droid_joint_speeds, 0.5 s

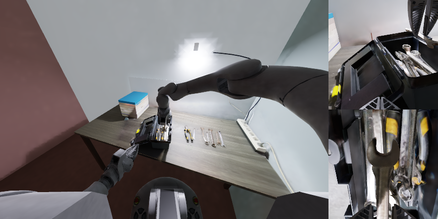R joints 30 -9 -119 -76 -15 9 58, 498 14 151, 42 -5 -91, 11 99 0, 21. L joints 124 11 -7 -133 -1 4 -13, 280 201 130, 93 -25 -28, -30 -95 -14, 0. Base. Camera -120 25 652, 86 0 -51, 0 -100 1

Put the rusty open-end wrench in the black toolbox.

[-0.24, 0.18, -0.07, 0.25, -0.09, -0.06, -0.12, 1.00, 0.00, 0.00, 0.00, 0.00, 0.00, 0.00, 0.00, 1.00, 0.000, 0.000, 0.000]
